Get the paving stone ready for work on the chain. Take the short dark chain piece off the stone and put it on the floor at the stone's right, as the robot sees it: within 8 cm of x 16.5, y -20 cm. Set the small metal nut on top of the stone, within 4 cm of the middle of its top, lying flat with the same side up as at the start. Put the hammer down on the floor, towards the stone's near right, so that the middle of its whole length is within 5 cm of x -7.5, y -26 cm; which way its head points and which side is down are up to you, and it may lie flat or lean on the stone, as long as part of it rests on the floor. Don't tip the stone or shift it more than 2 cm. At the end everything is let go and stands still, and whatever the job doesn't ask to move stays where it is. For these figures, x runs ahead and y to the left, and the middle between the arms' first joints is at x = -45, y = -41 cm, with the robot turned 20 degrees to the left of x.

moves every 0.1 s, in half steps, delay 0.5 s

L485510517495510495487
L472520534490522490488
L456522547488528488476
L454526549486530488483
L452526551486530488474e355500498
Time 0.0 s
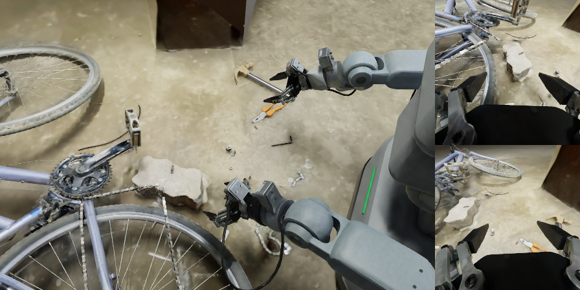C556 R535703449420555525529499596102e684650416 L492707353433558546557501582101e612651261

L454528549484530489482e343482496
L454532549482530491473
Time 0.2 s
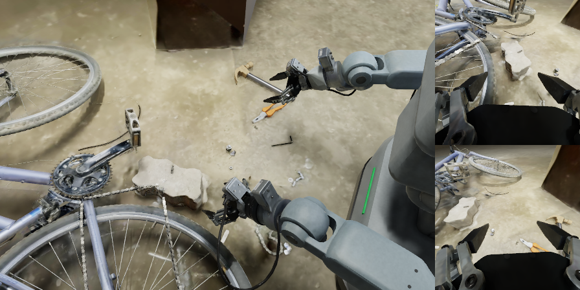C556 R535703449420555525529499596102e684650416 L492708354435560547559501580099e610651261

L454532549480530491482
L455536545478532492473e322428518
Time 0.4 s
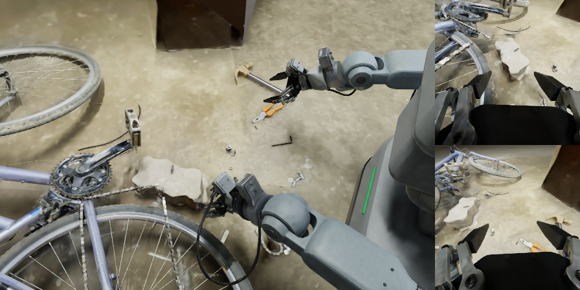C556 R535703449420555525529499596102e684650416 L487711359445566551569502572082e595654260

L450534540477532494482
L453536543479530494484
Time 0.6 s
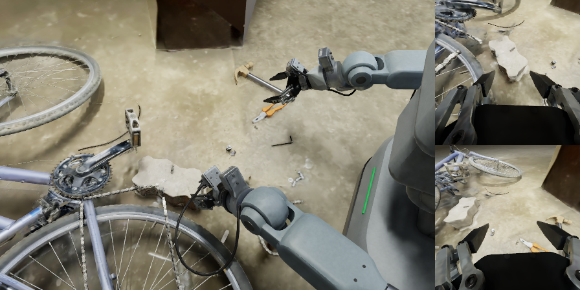C556 R535703449420555525529499596102e684650416 L483714364454571553577501564067e581653260

L451534543479530496493
L451536543479530498500
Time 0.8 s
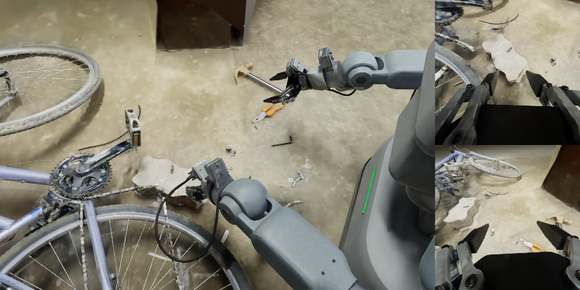C556 R535703449420555525529499596102e684650416 L479716370462575554583501556052e564649260

L453534541479526498500
L467522522486516499500
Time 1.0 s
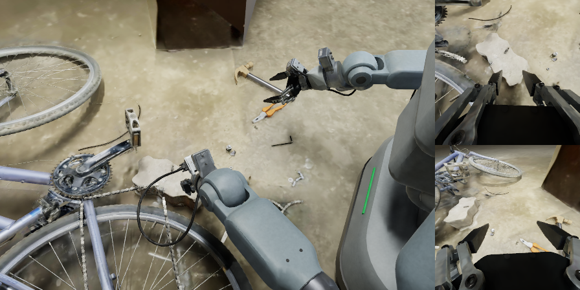C556 R535703449420555525529499596102e684650416 L476719373468579553587503549042e550644261

L473518519490512500500e457472555
L477524518490512500500e461472556
